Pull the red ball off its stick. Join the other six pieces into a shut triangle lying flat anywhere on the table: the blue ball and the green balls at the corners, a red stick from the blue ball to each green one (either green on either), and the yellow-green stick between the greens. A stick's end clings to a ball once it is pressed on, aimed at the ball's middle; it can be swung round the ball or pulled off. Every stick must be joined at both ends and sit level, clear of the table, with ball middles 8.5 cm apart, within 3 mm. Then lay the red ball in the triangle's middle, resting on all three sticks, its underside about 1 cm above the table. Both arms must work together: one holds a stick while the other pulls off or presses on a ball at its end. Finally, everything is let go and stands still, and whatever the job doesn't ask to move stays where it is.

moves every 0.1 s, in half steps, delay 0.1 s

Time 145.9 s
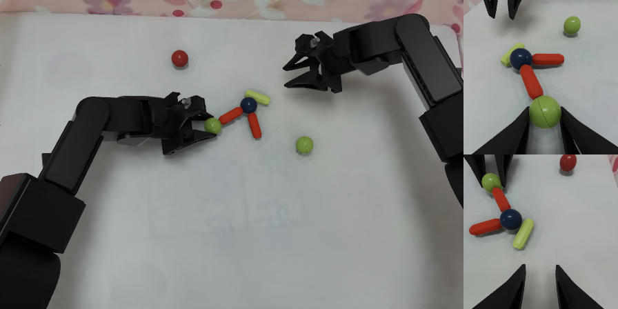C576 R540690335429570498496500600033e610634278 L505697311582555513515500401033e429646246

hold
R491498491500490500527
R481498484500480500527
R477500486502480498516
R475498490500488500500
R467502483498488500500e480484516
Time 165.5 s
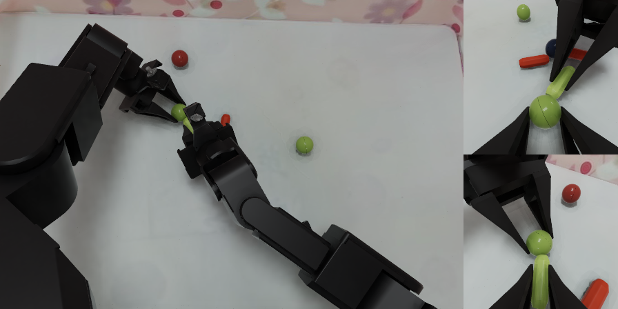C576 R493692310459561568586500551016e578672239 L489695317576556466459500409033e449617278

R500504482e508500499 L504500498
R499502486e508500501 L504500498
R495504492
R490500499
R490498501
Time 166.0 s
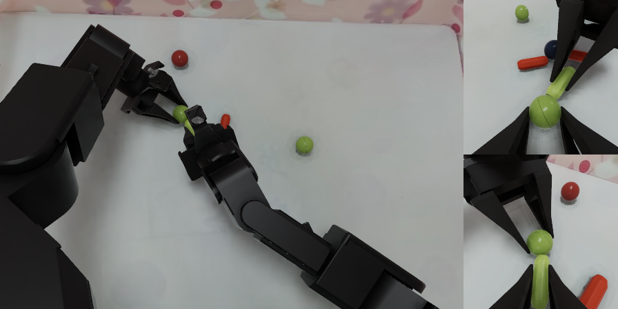C576 R494692309460561568586500551016e579672240 L489695316575556465458500409033e449617278

R492498501
R494498501
R494498501
R494498501
R494498501
R494498501
R494498501
R494498501
R494498501
R494498501
R494498501
R494498501
R494496501
R497498494
R499498490
R499498488
R500496482
R502498478
R502500476
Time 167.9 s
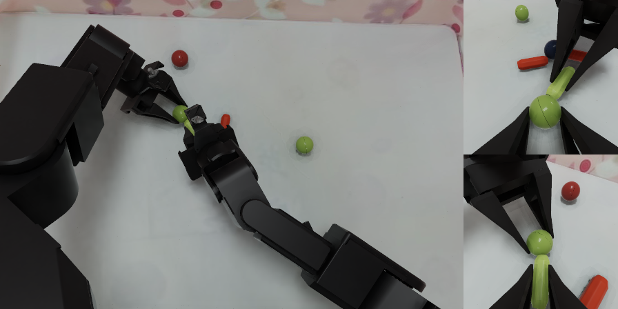C576 R494692309460561568586500551016e579672240 L490695316575555465458500409033e449617278

R502498474e514502495 L496502502
R502500472e515502493 L494502503
R498500476 L490504505
R496500480 L483502507
R495498484 L485502507
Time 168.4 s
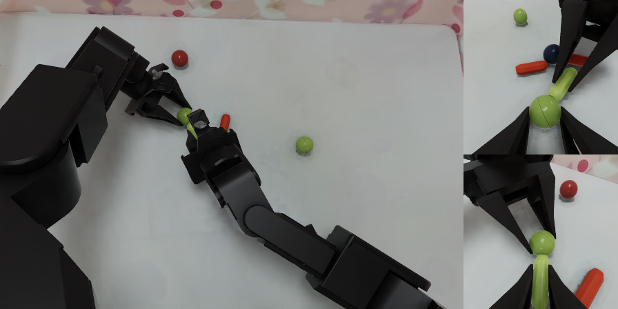C576 R495692308460561569586499551016e581672240 L492695315576554463457499410033e450618278

R497498484 L485500507
R497498484 L488500505
R497498484 L488500505
R499500486 L488500505
R499502490 L490500505
R499504492 L492498503
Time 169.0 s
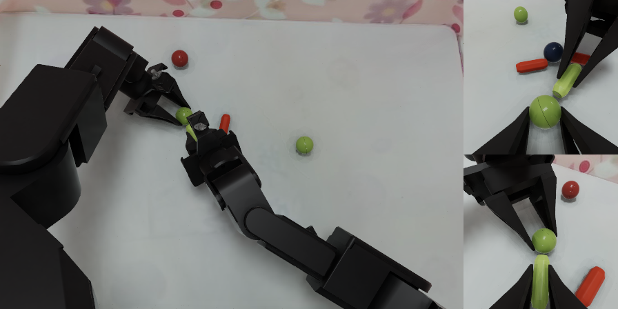C576 R494691306459560568586500551016e582672240 L490695315576555464458499409033e449618278

R504504500 L502498500
R504504502 L506498499
R504502502 L506498499
R504504502 L506498499
R502502502 L506498499
R502502502 L504500498
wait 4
R497502506
R495504510
R495504512
R495502510
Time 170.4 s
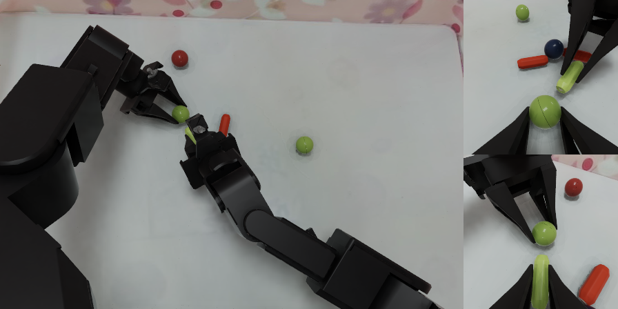C576 R494693305459561568586500552016e582672239 L489695316576555465458499409033e449617278

R495498508
R495496508
R495494508
R497494508
R495494506
R493492505
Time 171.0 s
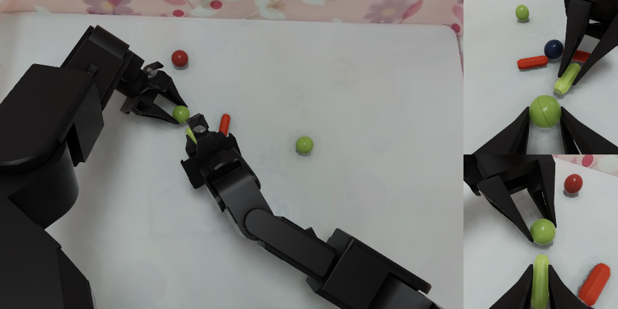C576 R495694306459561568586500551016e582672239 L489695316576555465458500409033e449617278

R494494503
R494494501
R496498500
hold
hold
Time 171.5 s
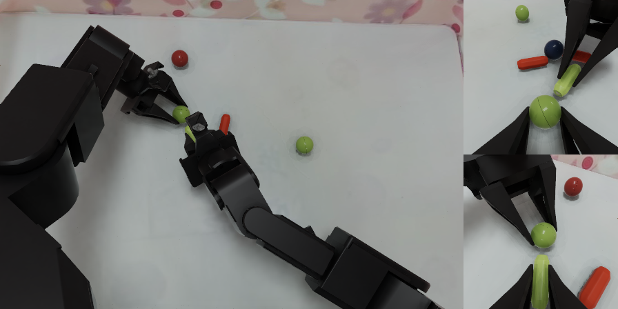C576 R494693306459561568586500552016e581672240 L489695316576555465458500409033e449617278

hold
R500496502
R500494504
R497492508
R493496511
R493498511
R495498514
R495496516
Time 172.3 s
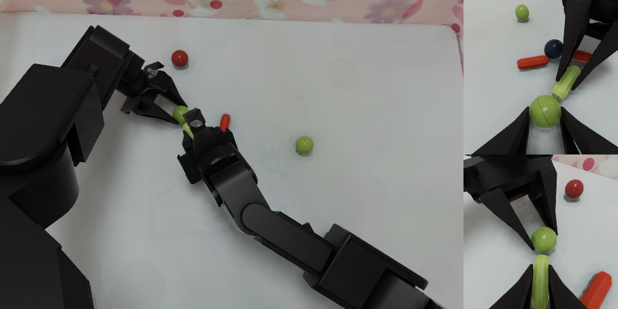C576 R493693308459561567586500552016e580672241 L489695316576555465458500409033e449617278

R492496517e498490524
R495498512e500492520
R497498508
R502500504 L505502494
R502502504 L507502495
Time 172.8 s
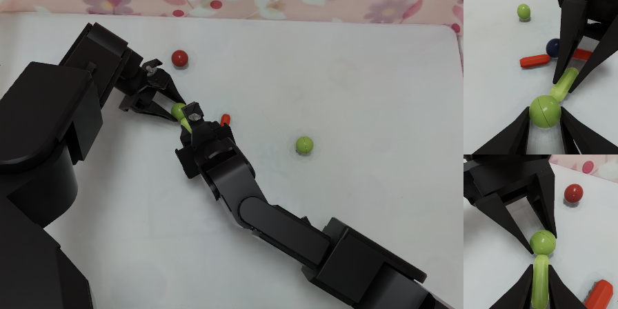C576 R492692310459561567586501551016e579671243 L489695317575556466458501409033e449617278

R502500504 L507502495
R502502504 L507502495
R502502504 L507502495
R502502504 L505502494
R502502504 L505502494
R502502504 L507502495
R502500504 L507502495
R502502504 L505502494
R502502504 L505502494
R502502504502498498524 L507502495
R502502504502498498524 L507502495
R504502502502500498519 L505504494
R502504496 L498504498
R503506494 L494502499
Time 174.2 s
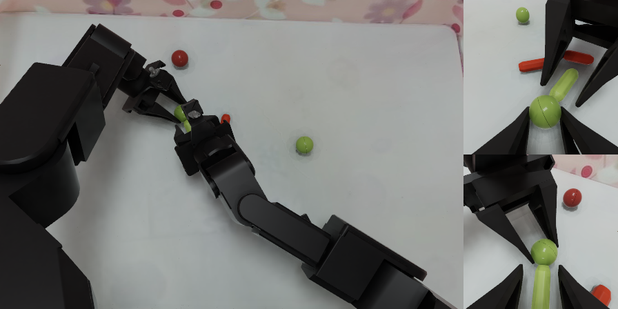C576 R492691311459560568586501551039e579670244 L490695316576555465458500409033e449617278

R503506494 L494502501
R502504496 L494502501
R505494488 L494502501
R512482483 L494500501
R522470476498504500500
R534464475496510500500
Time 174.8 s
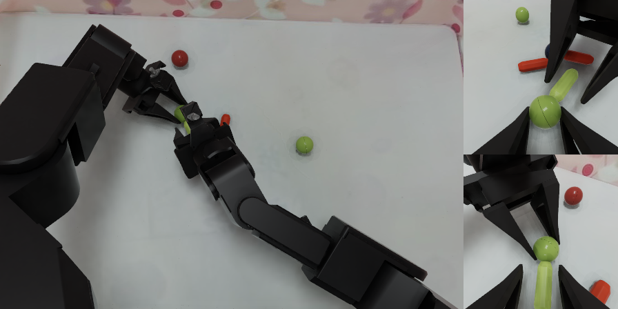C576 R493690309460562568586500551039e579670244 L490695316576555464458500409033e449617278

R534474483490520499500
R531482493486528499500
R524488498482532498500
R514484499482534500500
R516486503482534500500
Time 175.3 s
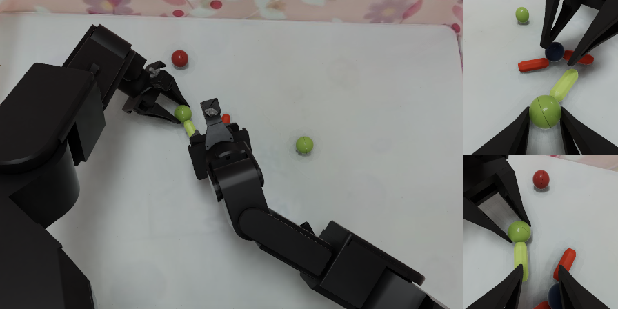C576 R502687307478572566595500530039e578671243 L490695316576555465458500409033e449617278

R521494508482534498500e468488521
R525500512484532499500e478486526
R521496518490526497500
R513502509490522497500
R511508507490520499500
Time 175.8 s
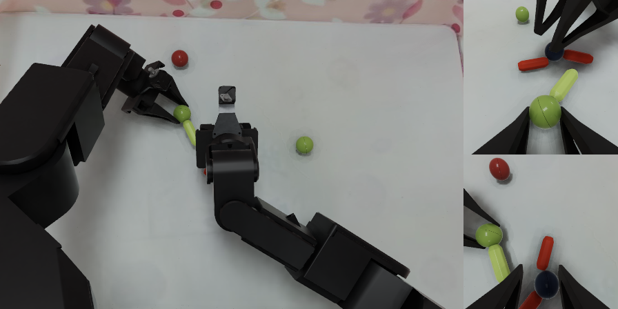C576 R509688307497581558600500504039e572670245 L490695316576555465458500409033e449617278

R509502511494514499500
R505496510496510500500
R499492508
R495490508
R495490508
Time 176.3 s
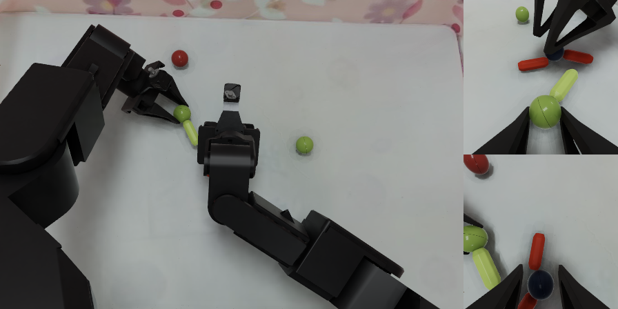C576 R511690307504584554600498496039e569669246 L490695316576555465458500409033e449617278

R495490508
R495492506
R500496504
hold
hold
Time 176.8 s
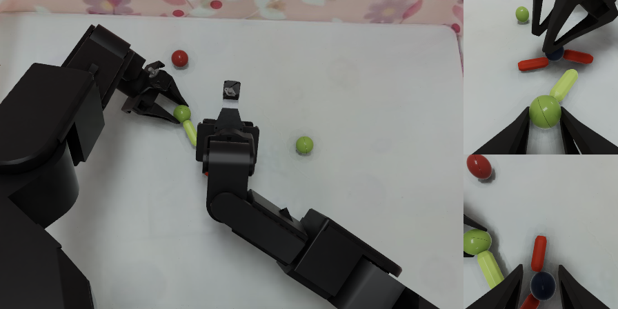C576 R511689308503584554600500495039e569669246 L490695316576555465458500409033e449617278

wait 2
R501516510500498500500
R500528520500496500500
R503532516
R505526514498498500500
R503522512e511494515
R503520508e512492519
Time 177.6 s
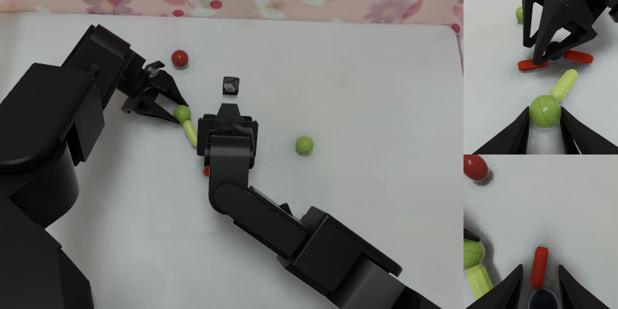C576 R511694312501584554600501496039e569669246 L490695316576555465458500409033e449617278

R505512508
R512520505
R514526503
R516526505
R514524505e517494516
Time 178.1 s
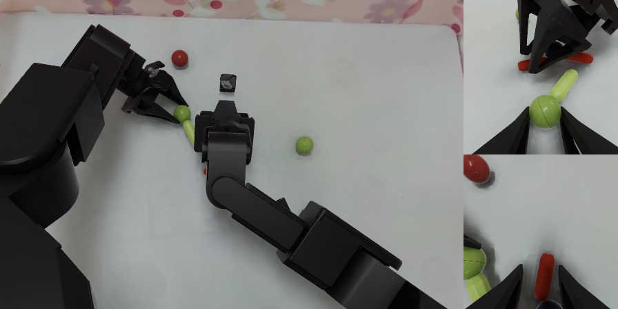C576 R509695314501583555600501497039e568667249 L490695316576555465458500409033e449617278

R514518503e518492520
R517508508503498494500
R516510501
R514514497
R512514495
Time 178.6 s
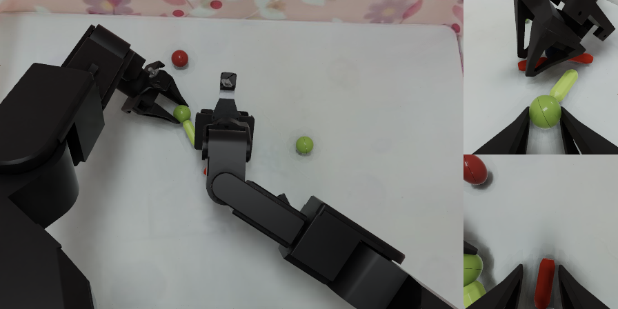C576 R509696315500583555600502497039e569666251 L490695316576555465458500409033e449617278

R514514495
R512510497
R506506497
hold
hold
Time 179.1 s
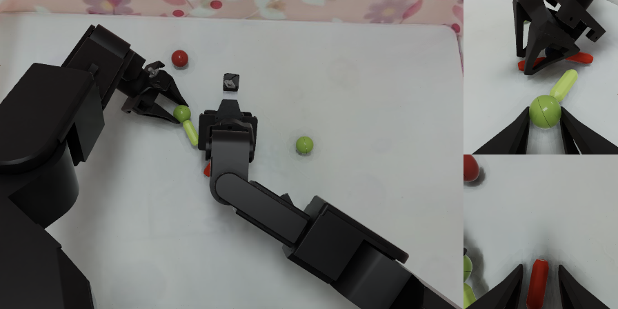C576 R511698315502584555600500497039e571666251 L490695316576555465458500409033e449617278

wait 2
R500500500500500500492
R500500500500500500492
R498500500500500500484
R500500500500500500484
R498500500500500500484
R498500500500500500488
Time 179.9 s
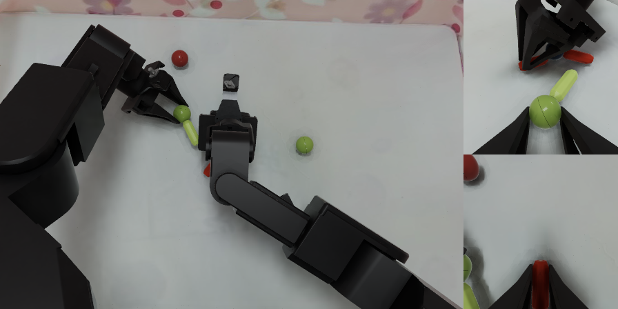C576 R511698315502584555600500497017e571666251 L490695316576555465458500409033e449617278

R498500500500500500489
R498500500500500500493
R498500500500500500493
R498500500500500500493
hold
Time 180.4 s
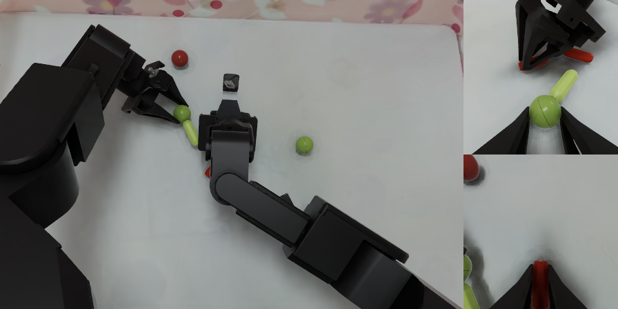C576 R511698315502584555600500497016e571666251 L490695316576555465458500409033e449617278

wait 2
R499496506
R499494514
R501492516500486500490
R500488520500474500490
R514484519502470500490e560484529
R517482518502466500490e566482530
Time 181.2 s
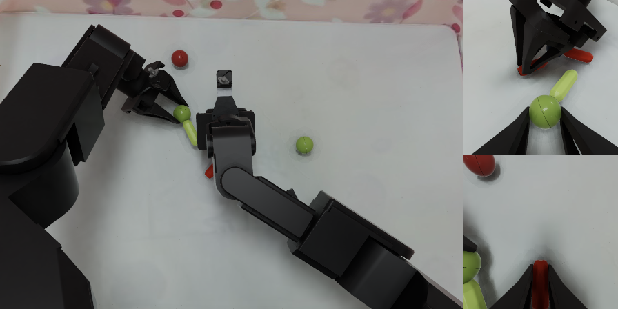C576 R509698316494585552599501510016e574665253 L490695316576555465458500409033e449617278

R515478517506462499490 L502500500498500498490
R507476515504462500490 L502500500498500496490
R503474512504462500490 L500504502498500496490
R504470518506462503490 L504504498497500494490e525498510
R505474516506462503490 L504508496e527498510
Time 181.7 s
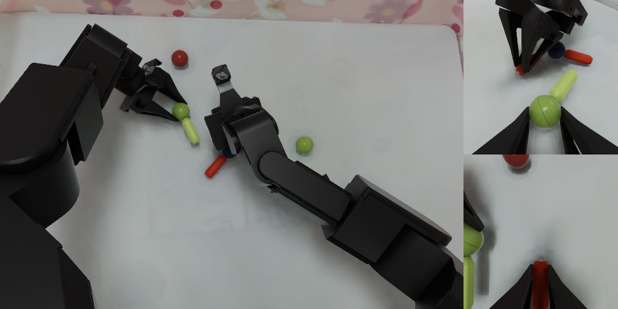C576 R509696318476585546590501544016e587661259 L490694316579551465459501409033e450617278

R507476515506464501490 L498508496498504504490
R503478514504464500490 L499494508
R501478514504464500490 L503492508
R503482516504464498490 L505494507
R505490514504464498490 L506496505
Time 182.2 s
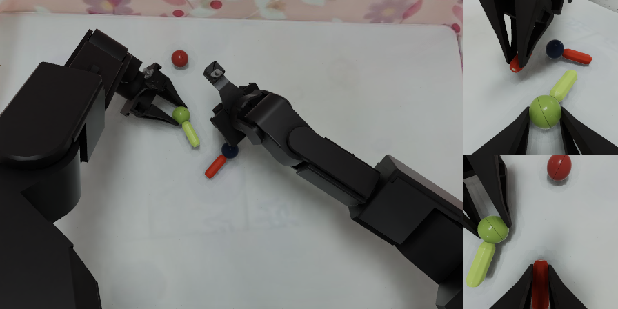C576 R507692318459584536568502573016e596655265 L490695316579550464459499409033e452617279

R509496517502466496490 L502498502
R509498517500466496490
R506496519502466498490
R508496519502466498490
R511502517502466496490
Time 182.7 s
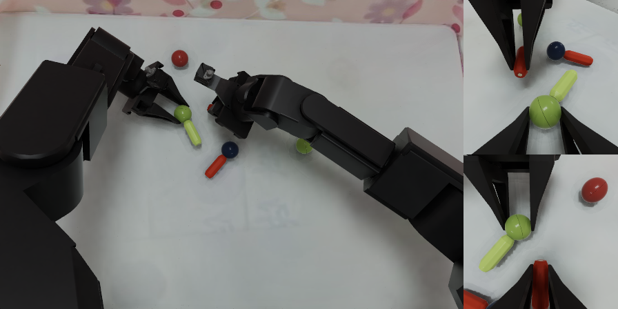C576 R504690318448583520537502593016e599646273 L490695316579550464458500409033e453617280

R508502519502466496490
R507502517500466496490e485466531
R502502518500468496490e475466530
R489506513500470500490 Le508492505
R477504506502470500490 Le510492505
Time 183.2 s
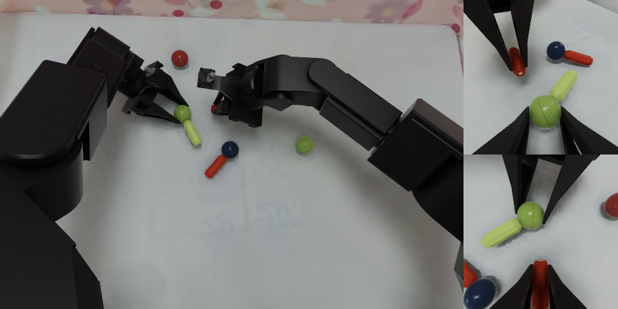C576 R505692318445583501505502600016e597638280 L490695316579550464459500409033e453617280

R480506502502474498490 L496502498
R486508503502480496490 L504500500
R490504505502488498490 L504500496
R490498505502492500490 L502502496
R490496503 L504500498
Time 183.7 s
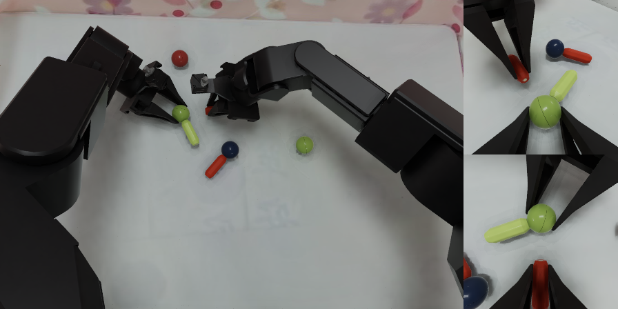C576 R503694318445583492487501599016e591633284 L489695316578551464458499409033e454616280

R490494503
R488492501
R488492501
R490492501
R494496501
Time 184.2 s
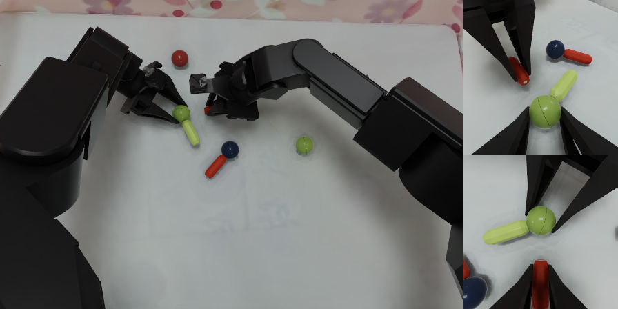C576 R502694318446584491485501599016e590632285 L490695316578551464458499409033e454616280

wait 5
R494500497
R488500495
R485500493
R485502493
R484504495
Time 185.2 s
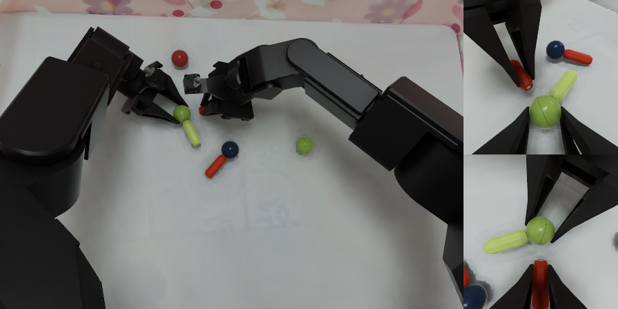C576 R500693318445583492485500599016e588632285 L490695316578550464458500409033e454616280

R490504495
R496504498
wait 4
R500500500
R498500500
R492500499
R486500497
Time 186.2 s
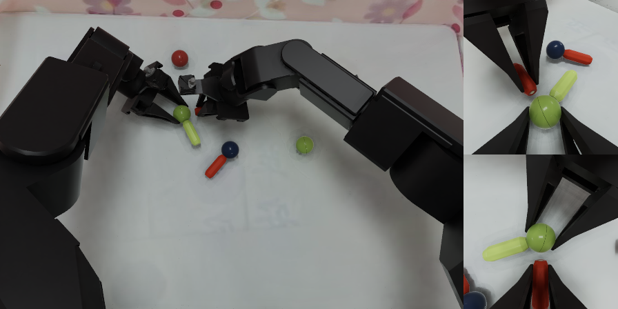C576 R498693317446584492485500599016e586632285 L490695316578551464458500409033e454616280

R488498497
R486498497
R480498496
R478498494
R482496494
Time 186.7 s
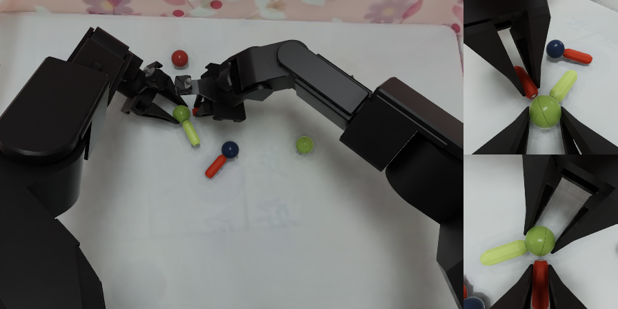C576 R497694317446584492486501599016e585632285 L489695316578551464458499409033e454616280

R486494495
R486494495
R486494495
R488494495
R492494497
R498496500
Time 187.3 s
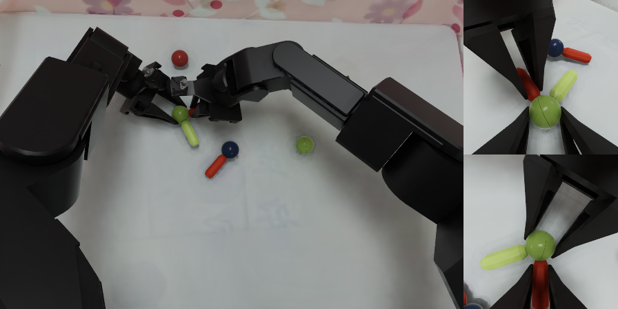C576 R495694317446584492485501599016e584632285 L489695316578551464458499409033e454616280

hold
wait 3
R498498502500500500533
R498498500500500500533
R502500502500500498525
R512504505500502498505
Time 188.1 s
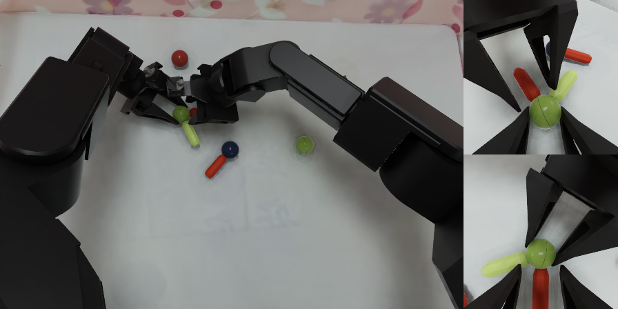C576 R493693316445583491484500599044e583632285 L490695316578551463458499409033e455616280

R512504505
R512504505
R508504503
R514492503
R520482504
R536462503500500502500
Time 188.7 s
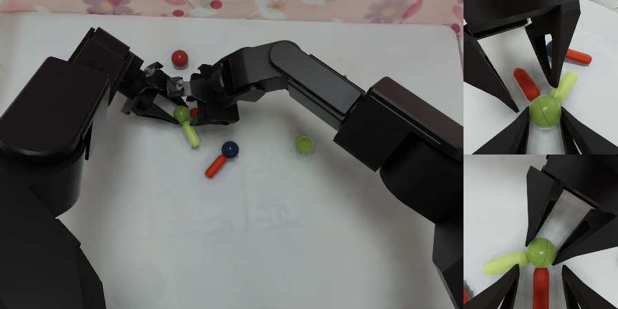C576 R494693316447584491484501599047e584632285 L490695316578551463458499409033e455616281

R546446502499500506500
R568458486500500520500
R583480465499500530500
R599510445493500532500 L500502500
R601528431491500529500 L500504500502500502490
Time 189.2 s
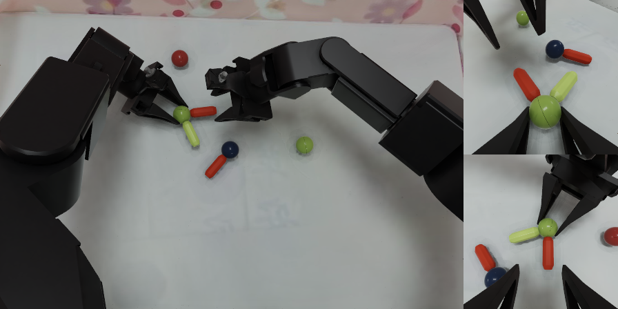C576 R508683314434575490484499599047e602633281 L490695316578551463458499409033e455616281

R584518441494500528500 L498508500503500506490
R571506452496498526500 L500506498503502506490
R535514471496500520500 L496504498
R506526480497502516500e505532468 L494502499
R489526487497500510500e490530481 L494500501
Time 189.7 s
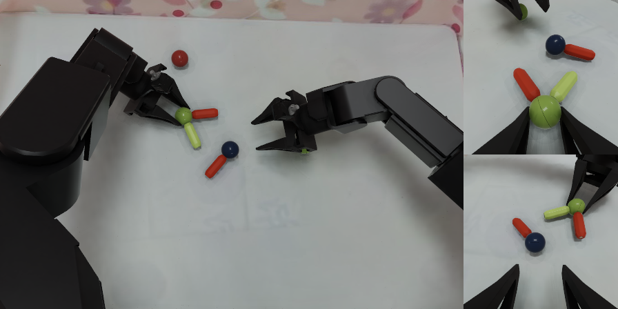C576 R524687303420558487483499599047e621639268 L491697316576554464457500410033e454616280

R483522490495502508500 L494502501
R482512494 L494502501
R490508495 L494502501
R494510495 L494502501
R494510495 L494502501
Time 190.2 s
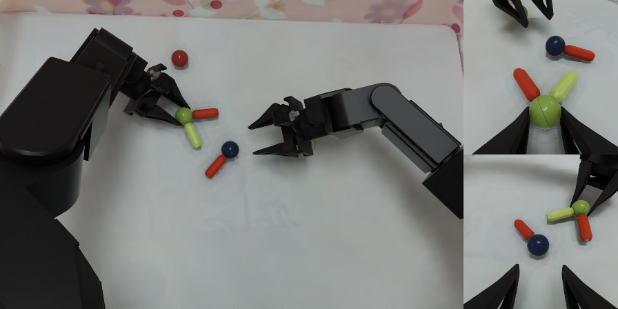C576 R523689302417555486483499599047e620642267 L491697316576554464457500410033e454616280

R494510495 L496502502
R494506495
R496502498
hold
hold
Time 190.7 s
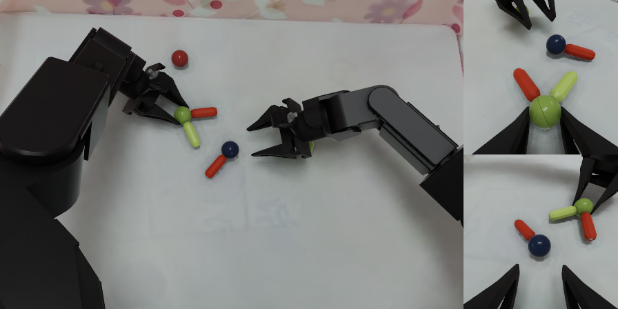C576 R522690301417554486483500599047e619643266 L490697316576554464458500409033e454616280

hold
L500500500500500502514
L500500500500500502514
L500500498500500500511
hold
hold
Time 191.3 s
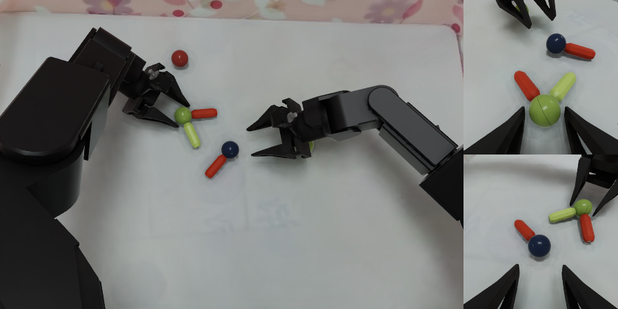C576 R522690301417554486483500599047e619643266 L490697316576555464458500409045e454616280

hold
hold
L492490503
L481482508
L483468513503490508500
L485460515505482516500
